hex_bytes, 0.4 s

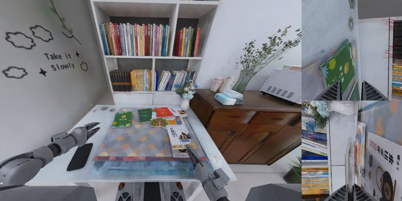R 257 538 334, -19 7 98, 2 100 -7, 4. L -365 459 432, 16 37 91, 7 -93 37, 30. Base. Camera 609, 1 49 87, 100 -2 0

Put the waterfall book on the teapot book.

8589547036A880580CDC0800800800800800800C0D800800800
